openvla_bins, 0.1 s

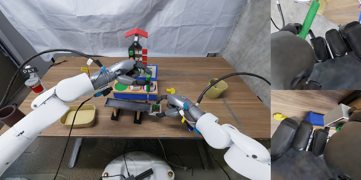R 115 97 617, -40 52 75, -17 77 -62, 49, tips -75 -136 221, -75 -199 222, -31 -144 124, -10 -148 122, 4 -150 110. L 52 -38 488, 86 47 21, 23 -72 66, 13, tips -47 149 222, -46 172 223, -23 143 133, -4 147 129, 10 155 118. Camera 612, -1 -69 -73

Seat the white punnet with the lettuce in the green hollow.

131 128 127 128 128 128 85 128 128 128 128 128 128 128 128 128 128 128 128 128 128 128 119 128 127 128 124 123 0 128 128 128 128 128 128 128 128 128 128 128 128 128 128 128
